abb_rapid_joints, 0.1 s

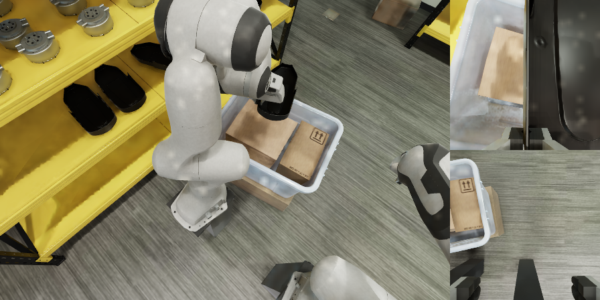R joints 2 -32 2 -158 1 127 47, 353 -228 702, 2 0 -100, 2 -100 0, 78. L joints 41 11 -25 -152 -9 162 45, 409 352 508, 5 -12 -99, 42 -90 13, 4. Camera -146 26 1377, 31 29 -91, 68 -73 0
T_ROB_R: MoveAbsJ [2.1,-31.6,1.6,-158.0,0.9,127.3,46.7], vmax, fine, tool0;
T_ROB_R: g_MoveTo 77.8;
T_ROB_L: MoveAbsJ [40.6,10.8,-24.8,-152.3,-9.5,162.4,45.2], vmax, fine, tool0;
T_ROB_L: g_MoveTo 4.4;

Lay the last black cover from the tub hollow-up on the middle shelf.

T_ROB_R: MoveAbsJ [4.7,-12.4,4.8,-151.0,2.3,138.5,49.9], vmax, fine, tool0;
T_ROB_L: MoveAbsJ [48.5,5.1,-24.6,-150.8,-18.0,160.1,57.3], vmax, fine, tool0;
T_ROB_L: g_MoveTo 0.0;
